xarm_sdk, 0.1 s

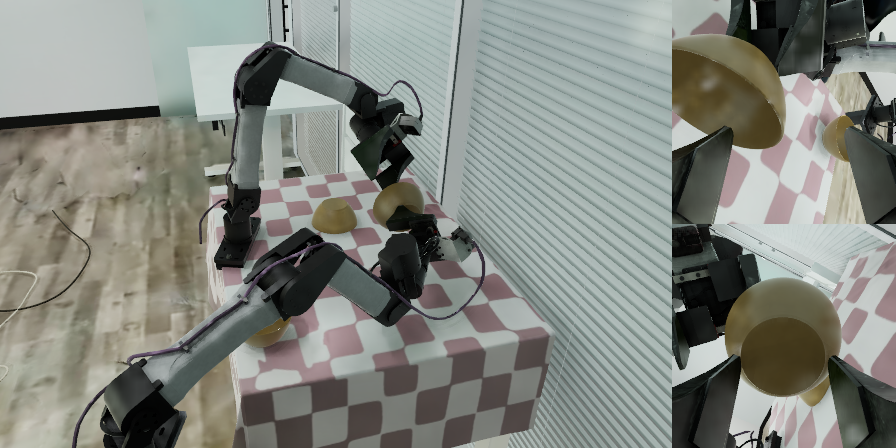R 396 240 130, 19 95 25, 41 16 -90, 68. L 338 301 188, 46 -83 -31, -45 -51 73, 86. Camera 336 -804 725, -8 86 -50, 100 9 0
right.set_servo_cartesian([396.2, 239.6, 130.2, -74.3, -20.9, -16.9])
right.set_gripper_position(660)
left.set_servo_cartesian([337.7, 301.5, 188.4, 112.7, -37.6, 14.4])
left.set_gripper_position(843)

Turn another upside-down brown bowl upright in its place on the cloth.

right.set_servo_cartesian([397.3, 239.3, 140.4, -71.6, -21.8, -18.8])
right.set_gripper_position(270)
left.set_servo_cartesian([347.1, 288.6, 195.1, 110.7, -39.1, 15.2])
left.set_gripper_position(850)
